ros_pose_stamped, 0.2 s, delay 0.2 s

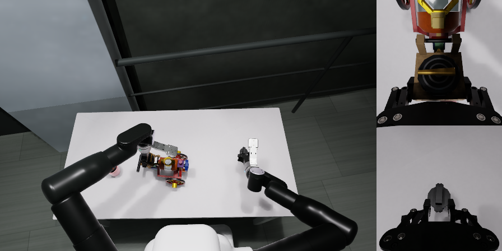R 469 -317 112, 70 -11 -71, -16 -99 0, 25. L 452 175 188, 1 9 -100, -99 16 0, 60. Camera 50 -2 1277, 46 -3 -89, -6 -100 0
right_pose: {position: {x: 0.4686, y: -0.3168, z: 0.1116}, orientation: {x: 0.921, y: -0.074, z: 0.382, w: 0.031}}
right_gripper: {position: 0.0250}
left_pose: {position: {x: 0.4522, y: 0.1755, z: 0.1882}, orientation: {x: -0.648, y: 0.760, z: 0.031, w: 0.036}}
left_gripper: {position: 0.0600}

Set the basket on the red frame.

right_pose: {position: {x: 0.4686, y: -0.3167, z: 0.1115}, orientation: {x: 0.921, y: -0.074, z: 0.382, w: 0.031}}
left_pose: {position: {x: 0.4508, y: 0.1682, z: 0.1777}, orientation: {x: -0.648, y: 0.760, z: 0.031, w: 0.035}}
left_gripper: {position: 0.0445}
